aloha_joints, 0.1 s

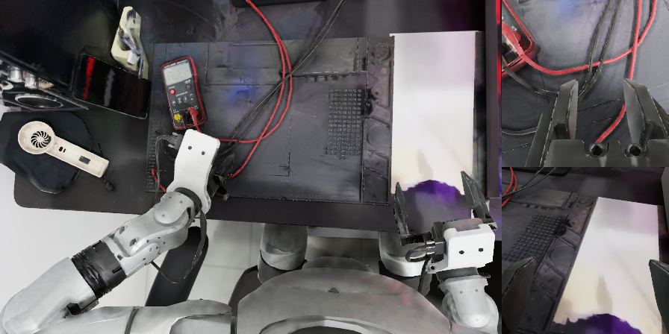R joints 53 -18 14 -46 7 2 2, 180 -139 115, 95 17 -25, 19 -98 2, 84. L joints 3 102 -36 -42 -85 7 24, 229 186 77, 65 -20 -73, -33 -94 -3, 33. Camera 151 4 708, 9 20 -98, 2 -98 -20
[0.044, 1.782, -0.629, -0.730, -1.490, 0.128, 0.411, 0.40, 0.933, -0.316, 0.240, -0.798, 0.118, 0.029, 0.039, 1.00]

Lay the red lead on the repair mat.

[0.259, 2.118, -0.897, -0.575, -1.401, -0.662, -0.058, 0.65, 0.933, -0.316, 0.240, -0.798, 0.118, 0.029, 0.039, 1.00]
